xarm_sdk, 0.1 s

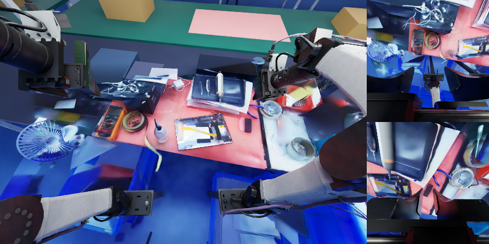R 380 -314 135, 46 16 -87, 12 -99 -12, 28. L 273 277 299, 46 0 -89, 0 -100 1, 87. Camera 44 5 542, 48 0 -88, -2 -100 -1
right.set_servo_cartesian([380.2, -314.2, 134.8, -172.3, -28.2, 3.6])
right.set_gripper_position(277)
left.set_servo_cartesian([273.1, 276.5, 299.5, 179.6, -27.4, 0.3])
left.set_gripper_position(850)

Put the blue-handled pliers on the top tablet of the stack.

right.set_servo_cartesian([377.8, -341.6, 100.4, -170.0, -38.6, 19.2])
right.set_gripper_position(255)
left.set_servo_cartesian([273.0, 276.5, 299.6, 179.7, -27.4, 0.3])
